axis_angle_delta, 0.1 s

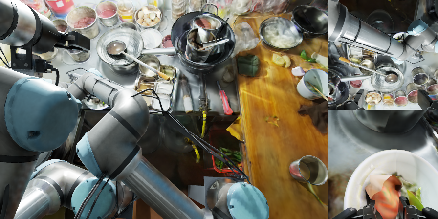R 506 438 50, 34 -32 -89, -41 -90 16, 41. L 373 281 600, 46 0 -89, 1 100 1, 87. Camera 48 16 988, 38 2 -93, 3 -100 -1

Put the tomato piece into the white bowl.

right position: 0.0 -0.1 -0.3; rotation: -0.84 0.55 -0.03 0.1; gripper: 5.4
